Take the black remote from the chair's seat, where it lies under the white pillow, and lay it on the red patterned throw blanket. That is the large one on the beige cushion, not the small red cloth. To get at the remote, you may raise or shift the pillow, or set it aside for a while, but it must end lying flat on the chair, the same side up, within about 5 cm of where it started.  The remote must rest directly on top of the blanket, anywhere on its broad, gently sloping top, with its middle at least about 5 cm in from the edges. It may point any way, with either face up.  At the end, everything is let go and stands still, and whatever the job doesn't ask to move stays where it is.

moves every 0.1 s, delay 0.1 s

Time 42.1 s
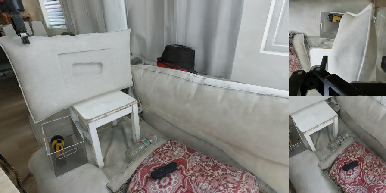C528 R383531420506600492438510578089e393415318

R506514500
R505512500
R505509500502501501460
R505506500502501501460
R505504500502501501460
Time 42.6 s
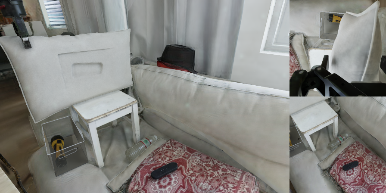C528 R383535420505599492438510578086e393415319

R504504500502500501460
R504505500502500501460
R504505500502500501460
R504505500502500501460
R504505500
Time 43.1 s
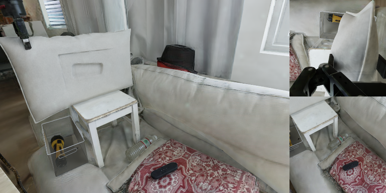C528 R383534420505600492438510578070e393415319

R504505500
R504505500
R504505500
R504505500
R504505500
R504505500
R504505500
R504505500
R504505500
R504505500
R504505500
R504505499
R504505499
R504505499
R504505500
R504505500
R512504488506500504490
R521502476511500508490
R524501471513500510490
R528501463515499512490
R528503459516499512490
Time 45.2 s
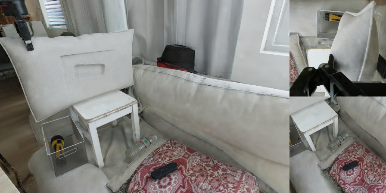C528 R388535416500600500439500579070e395412312

R523502461514499511490
R523504459515499511490
R524505458515499511490
R521504462514499510490
R521507461515499510490
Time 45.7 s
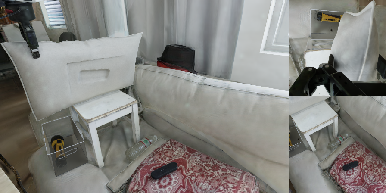C528 R398538405486597517440478577070e396408298

R521510461516499511490
R517509465514499510490
R514515469517499511490
R511520474519499513490
R510528476522499515490
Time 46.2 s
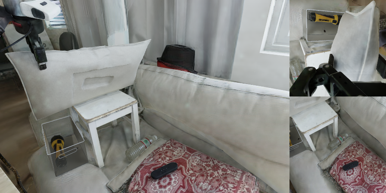C528 R407543394473590533445457572069e399408292

R510534478524499516490
R506527487520498512490e510504527
R507531490521498512490e511508541
R509535492521497512490
R510528496518498509490
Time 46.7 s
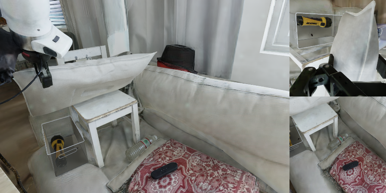C528 R410554385458575551456434561069e404409298

R513531497518499509490
R515534499519499510490
R513529503517499508490
R515535504518500508490
R516538506520501509490
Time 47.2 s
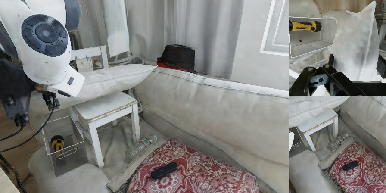C528 R412566379447557563467418547069e411417319

R514534507518501508490
R514539508520501509490
R512541510520501509490
R510535513518501508490
R509534513518501508490
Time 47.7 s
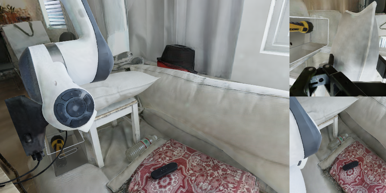C528 R415579376441537572480407531069e424438340

R509531512517501507490
R508527511516500505490
R508521510513500503490
R507517509511500503490
R506513509509500503490
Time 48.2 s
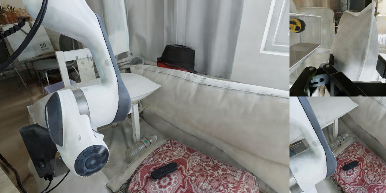C528 R416589377439520577490402517068e437460348

R505511508508499503490
R505509507508499504490
R505508506507500504490
R505508505507500504490
R505507505507500505490
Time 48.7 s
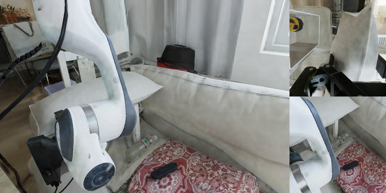C528 R417594377438513578492401510068e441469348

R505504505505500505490
R505501505504501504490
R505500505502501503490
R505500505
R505500505
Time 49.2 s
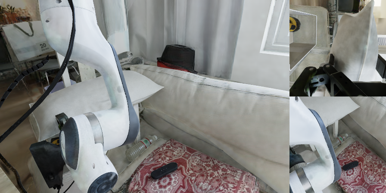C528 R417596377438508578494400506068e443474348

R505500505
R505500505
R504500504
R503500503
R502500502
hold
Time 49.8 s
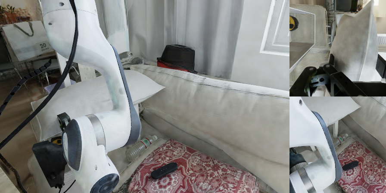C528 R418596378438506578496400505068e444475347

hold
hold
hold
R500500499500500500521
R500500499500500500521
R500500499500500500521
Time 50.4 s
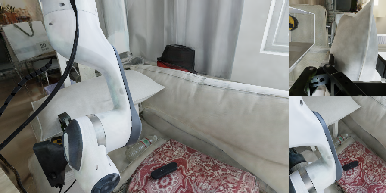C528 R418595379438506578497400505071e444475347

R500503498499500498515
R500502498500500497507
hold
hold
hold
